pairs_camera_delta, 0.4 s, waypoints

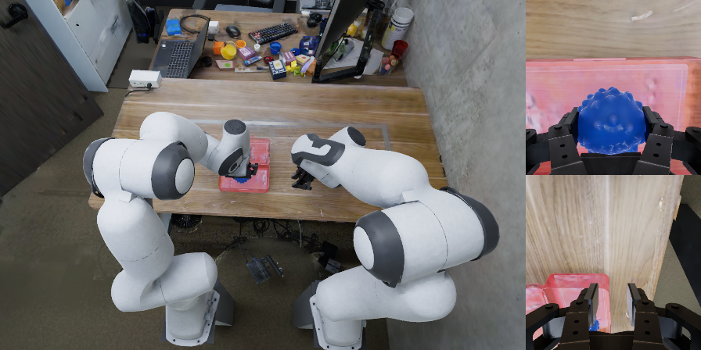R 122 20 1113, -43 40 81, -4 89 -45, 27. L -86 4 1230, 0 47 88, -100 -3 2, 51. Camera 1143, 0 -47 -88

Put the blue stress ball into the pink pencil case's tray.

R: position x=+0 y=+0 z=+0 grip=+1 | L: position x=+2 y=-2 z=+14 rotation rx=+0.4 ry=-0.1 rz=+0.2 grip=-40
